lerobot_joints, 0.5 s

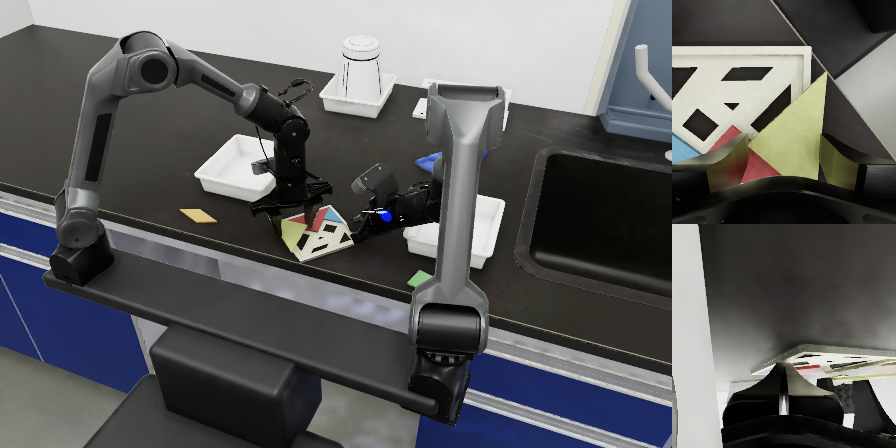R joints 16 123 -49 -81 -48 29, 319 -56 23, 15 79 -59, -97 22 6, 0. L joints -44 117 -71 3 50 -96, 264 51 30, -1 2 -100, -77 64 2, 58. Camera -515 -365 730, 72 30 -62, 39 -92 0
{"right_j1.pos": 15.8, "right_j2.pos": 123.2, "right_j3.pos": -48.9, "right_j4.pos": -80.8, "right_j5.pos": -48.4, "right_j6.pos": 29.2, "right_grip.pos": 0, "left_j1.pos": -44.0, "left_j2.pos": 117.2, "left_j3.pos": -71.5, "left_j4.pos": 2.6, "left_j5.pos": 49.9, "left_j6.pos": -95.9, "left_grip.pos": 68}

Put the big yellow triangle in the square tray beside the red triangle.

{"right_j1.pos": 15.8, "right_j2.pos": 124.1, "right_j3.pos": -49.2, "right_j4.pos": -80.8, "right_j5.pos": -48.3, "right_j6.pos": 28.5, "right_grip.pos": 0, "left_j1.pos": -45.2, "left_j2.pos": 117.8, "left_j3.pos": -73.9, "left_j4.pos": 2.5, "left_j5.pos": 51.8, "left_j6.pos": -98.4, "left_grip.pos": 63}
